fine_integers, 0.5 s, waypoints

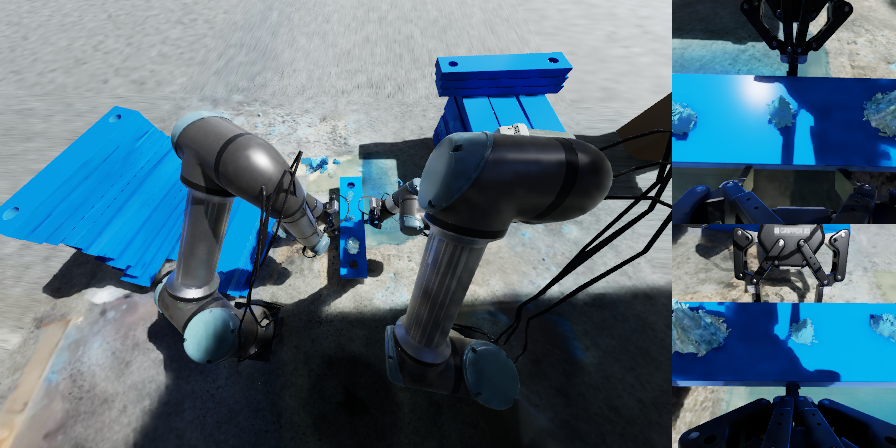R 485 -60 69, -5 49 -87, 99 11 0, 0. L 469 73 52, 5 -50 -87, -99 -11 1, 88. Camera 73 -3 940, 41 9 -91, 11 -99 -5
48468,-5972,6946,-18150,-20226,-4814,0,46886,7292,5201,20405,-18261,5390,8760

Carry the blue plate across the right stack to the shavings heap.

49387,-1473,7136,-18060,-20199,-4893,17,48185,10997,5908,20306,-18246,5582,8760
